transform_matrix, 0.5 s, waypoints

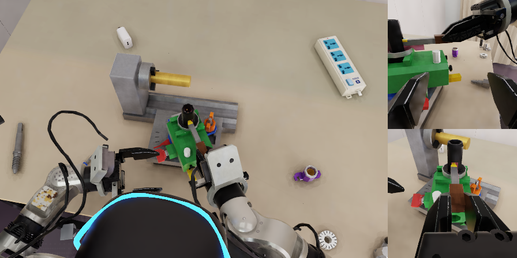R 280 11 154, 74 59 -33, 62 -79 -3, 16. L 226 93 129, 39 -92 -1, -92 -39 2, 70. Camera 46 -38 710, 44 13 -89, 28 -96 0
right matrix: 0.276 0.616 0.738 0.280 0.185 -0.787 0.588 0.011 0.943 -0.026 -0.332 0.154; gripper: 0.016
left matrix: 0.023 -0.920 0.392 0.226 0.004 -0.392 -0.920 0.093 1.000 0.023 -0.005 0.129; gripper: 0.070

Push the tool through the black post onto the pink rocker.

right matrix: 0.272 0.616 0.739 0.288 0.189 -0.788 0.586 0.016 0.943 -0.020 -0.331 0.154; gripper: 0.000
left matrix: 0.024 -0.920 0.391 0.226 0.004 -0.391 -0.920 0.093 1.000 0.023 -0.005 0.129
